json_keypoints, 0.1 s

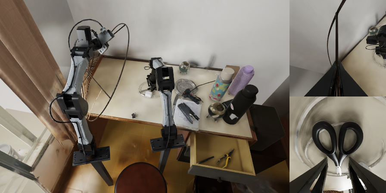R 452 -215 14, -4 18 -98, -98 -19 0, 50. L 484 46 437, 77 -58 -26, -60 -52 -61, 6. Camera -388 -13 969, 62 -11 -78, -17 -98 0
{"right": {"points": [456.4, -235.9, 131.9, 486.7, -208.0, 13.8, 417.5, -221.5, 13.8]}, "left": {"points": [391.0, 114.6, 468.1, 476.3, 38.8, 428.7, 491.6, 52.3, 444.4]}}

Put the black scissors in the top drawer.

{"right": {"points": [452.1, -234.0, 126.8, 473.9, -207.5, 8.2, 417.1, -219.1, 9.4]}, "left": {"points": [392.4, 116.0, 465.9, 478.6, 40.8, 428.3, 490.6, 51.1, 440.4]}}
